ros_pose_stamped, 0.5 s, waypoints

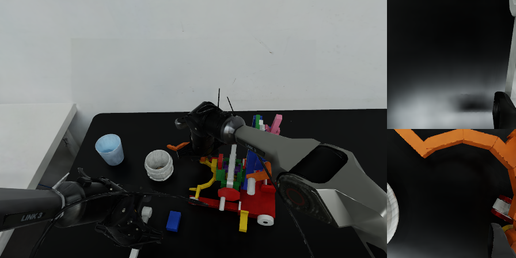R 447 20 54, 23 1 -97, 28 -96 6, 26. L 211 182 53, 3 0 -100, -18 -98 0, 14. Camera 20 25 635, 68 3 -73, -1 -100 -4
right_pose: {position: {x: 0.4471, y: 0.0198, z: 0.0543}, orientation: {x: 0.983, y: 0.143, z: 0.115, w: 0.014}}
right_gripper: {position: 0.0262}
left_pose: {position: {x: 0.2107, y: 0.1816, z: 0.0532}, orientation: {x: -0.996, y: 0.092, z: -0.016, w: 0.000}}
left_gripper: {position: 0.0138}

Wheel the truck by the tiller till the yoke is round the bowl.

right_pose: {position: {x: 0.4312, y: 0.0227, z: 0.1256}, orientation: {x: 0.986, y: 0.109, z: 0.125, w: -0.014}}
right_gripper: {position: 0.0250}
left_pose: {position: {x: 0.2163, y: 0.1743, z: 0.0629}, orientation: {x: -0.998, y: 0.052, z: -0.022, w: -0.024}}
left_gripper: {position: 0.0000}
